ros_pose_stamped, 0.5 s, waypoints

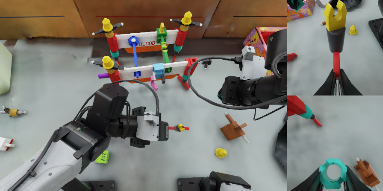R 257 -241 177, 39 0 -92, -17 -98 -7, 30. L 173 -52 135, 4 -88 -47, -98 6 -19, 7. Camera 80 6 553, 43 -1 -90, -3 -100 0
right_pose: {position: {x: 0.2566, y: -0.2412, z: 0.1771}, orientation: {x: -0.976, y: 0.092, z: -0.199, w: 0.016}}
right_gripper: {position: 0.0304}
left_pose: {position: {x: 0.1732, y: -0.0518, z: 0.1352}, orientation: {x: 0.550, y: -0.657, z: 0.409, w: 0.313}}
left_gripper: {position: 0.0073}

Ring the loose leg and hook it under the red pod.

right_pose: {position: {x: 0.2184, y: -0.1653, z: 0.2148}, orientation: {x: -0.936, y: -0.214, z: -0.259, w: 0.103}}
right_gripper: {position: 0.0000}
left_gripper: {position: 0.0000}
